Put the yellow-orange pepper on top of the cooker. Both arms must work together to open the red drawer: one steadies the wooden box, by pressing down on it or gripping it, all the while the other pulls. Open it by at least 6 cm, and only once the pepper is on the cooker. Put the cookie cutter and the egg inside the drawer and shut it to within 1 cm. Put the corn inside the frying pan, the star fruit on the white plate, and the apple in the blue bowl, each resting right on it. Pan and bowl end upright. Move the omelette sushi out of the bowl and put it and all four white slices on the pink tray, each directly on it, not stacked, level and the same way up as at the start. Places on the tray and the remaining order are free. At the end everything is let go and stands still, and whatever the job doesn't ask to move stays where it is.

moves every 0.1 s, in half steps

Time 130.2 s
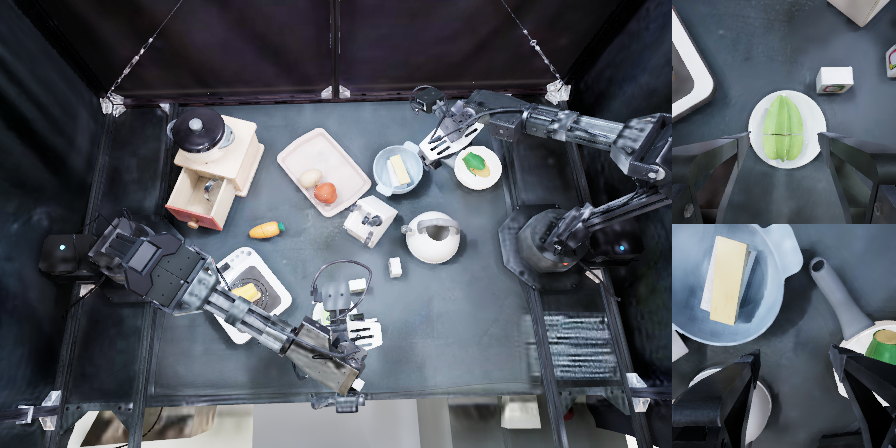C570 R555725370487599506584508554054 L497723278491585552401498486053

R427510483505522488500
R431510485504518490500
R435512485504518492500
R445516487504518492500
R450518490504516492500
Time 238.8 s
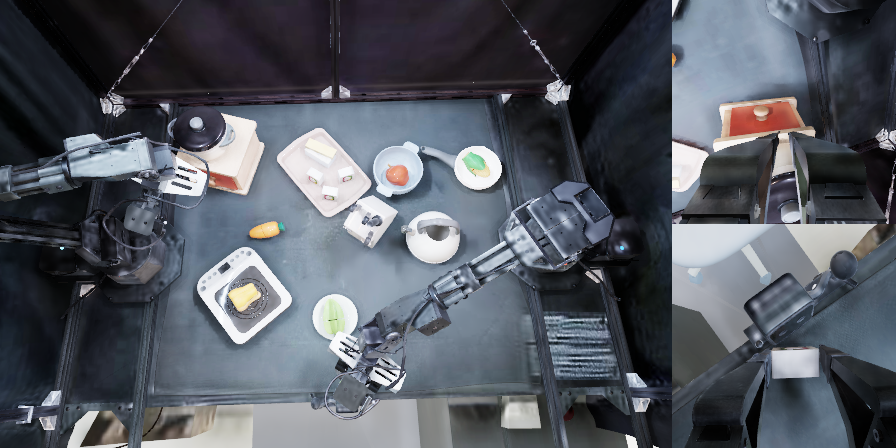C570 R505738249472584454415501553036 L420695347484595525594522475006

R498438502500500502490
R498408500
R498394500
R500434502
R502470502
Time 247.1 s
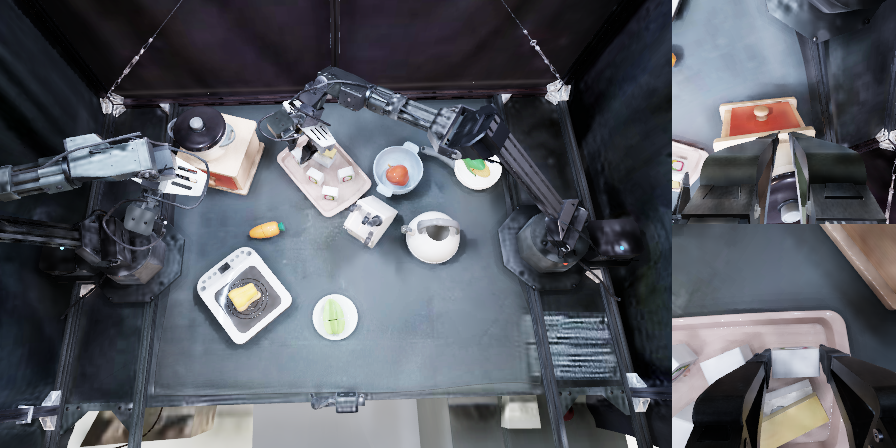C570 R473735379462587467439503579036 L420695347484595525594522475006

R500514510502502504490
R502522504
R504520504
R502510502498500500490
R504514504
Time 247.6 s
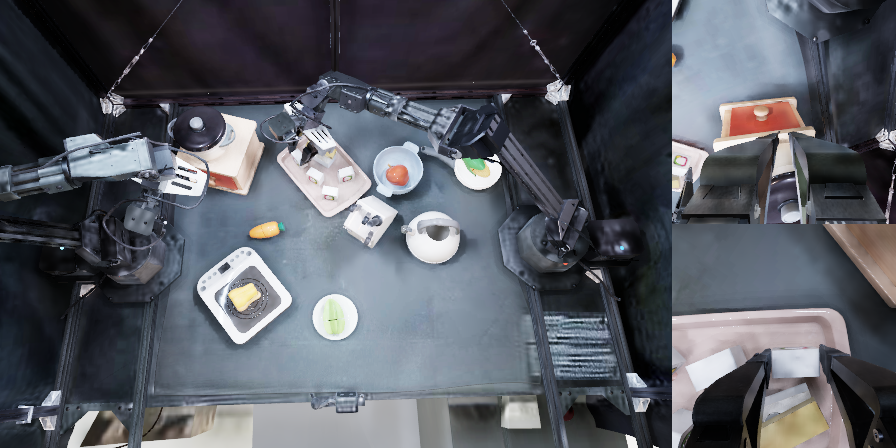C570 R473738379461586467439503579036 L420695347484595525594522475006

R502518502
R502522504
R504526504
R504524502
R504524502
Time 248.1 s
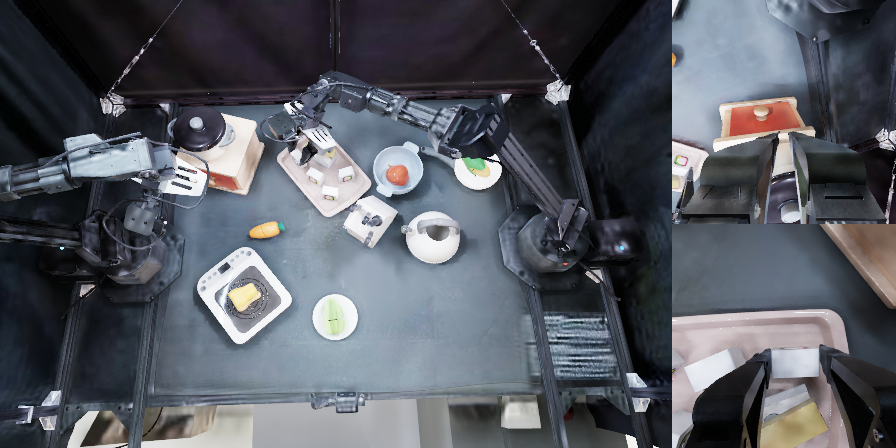C570 R473738379460585467439502579036 L420695347484595525594522475006

R500524498502498498490
R496524492
R496524494
R498524492
R500524494
R500524494
R500524494
R500524494
R500524494
R500524494
R500524494
R500524494
R500524494
R500524494
R500524494
R500524494
R500522494
R500524494
R500524494
R500522494
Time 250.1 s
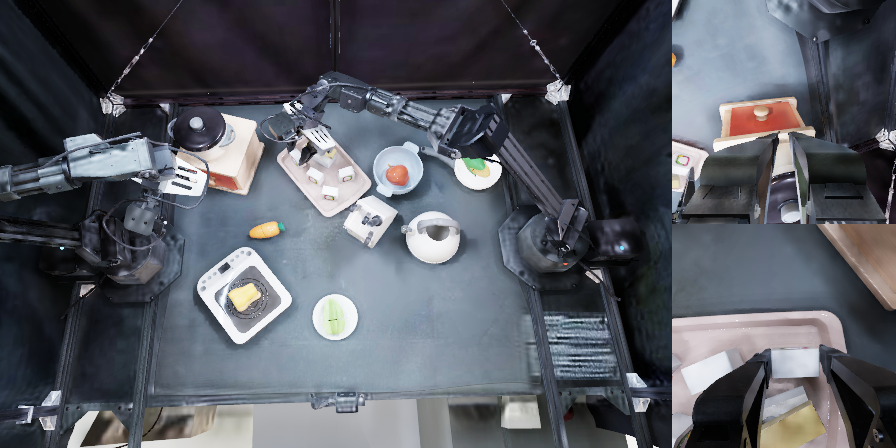C570 R472738380459585467439502579036 L420695347484595525594522475006

R500522494500498496515 L500500500500500502540
R500524494500498496515 L500500500500500500540
R500524494500498496513 L500500500500500500540
R496496496 L500500500500500500525
R496488500 L500500500500500500513
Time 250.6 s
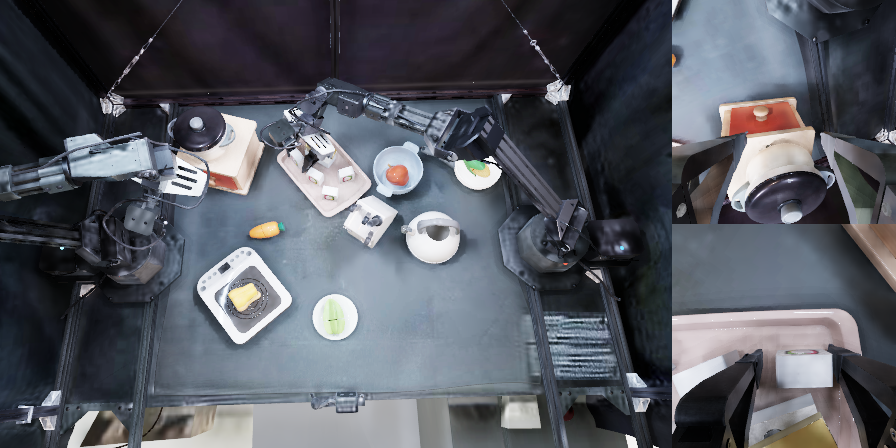C570 R473743379462586466439504579050 L420695347484595525594522476060

R496486502
R498486502
R498486502
R498486502
R514462509500498500500
R527438513498498496500
R538414510504498494500
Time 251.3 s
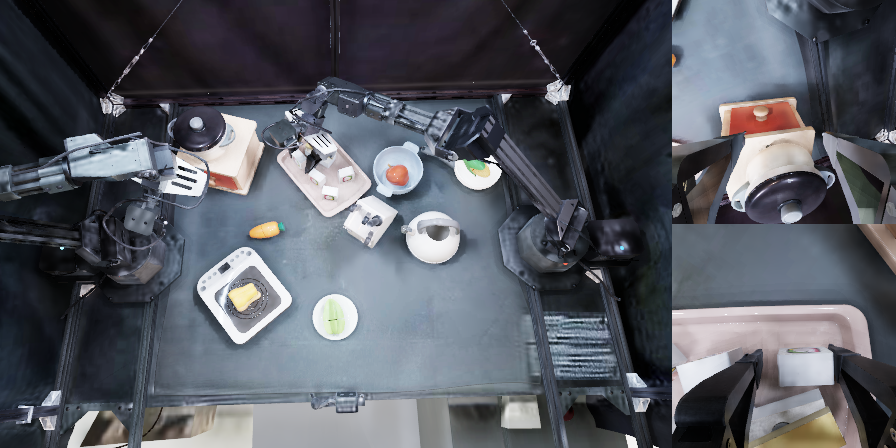C570 R476741378466587465437507577050 L420695347484595525594522476062

R539394512512500495500
R532398508516500497500
R534410500518502493510
R536422492521502489510
R533426488521500489506
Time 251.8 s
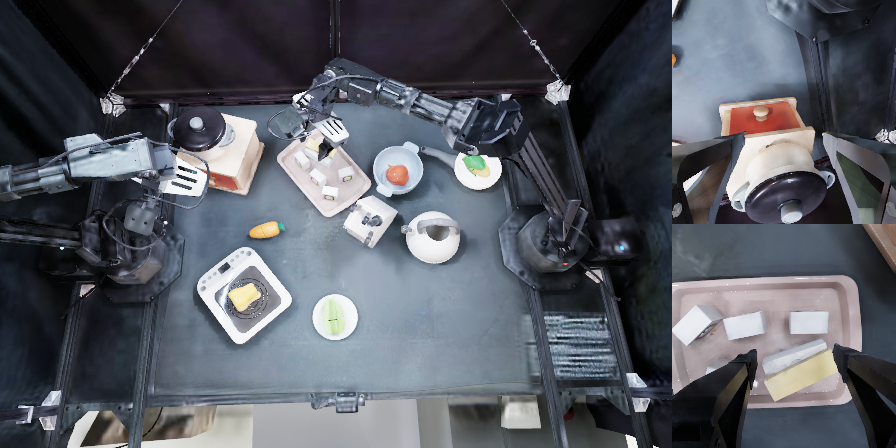C570 R483728379472592474438503578059 L420695347484595525594522476062

R525432485518500491500
R521442489514502495500
R520450495512502497500
R516454497512502497500
R514460497510502496500
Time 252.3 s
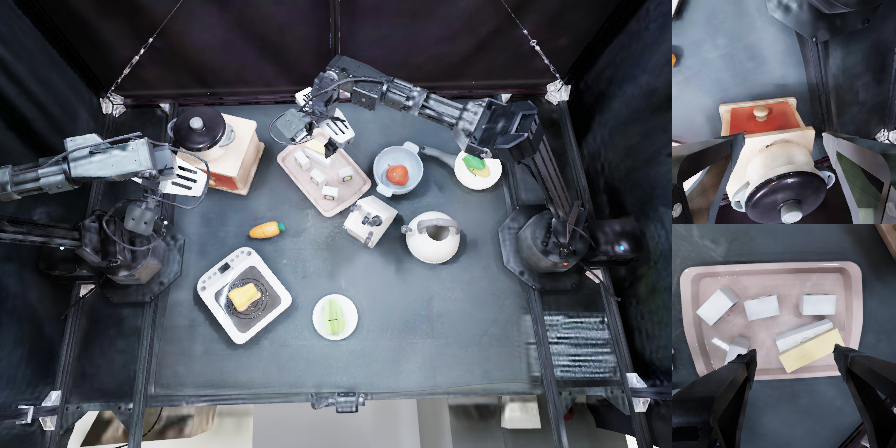C570 R488720377479596484438499578059 L420695347484595525594522476062

R510462494508500498500
R508466496
R506470498
R504476500
R502474506
